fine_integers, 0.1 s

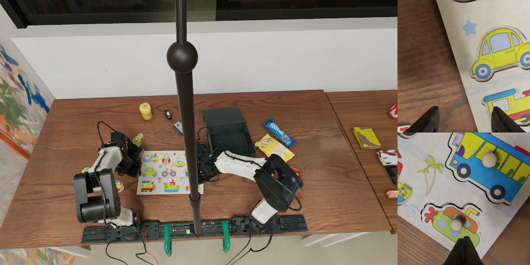R 197 -15 59, 9 29 -95, 46 -86 -22, 0. L 243 260 57, 11 -13 -99, -31 -95 9, 40. Camera -199 1 997, 56 -3 -82, -5 -100 0
19742,-1519,5943,-27875,-6619,-2271,0,24265,25995,5670,29865,-4631,1915,4015

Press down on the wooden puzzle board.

20300,-2442,6499,-26904,-5022,-2595,0,24540,29903,8900,30552,-5497,2181,4000
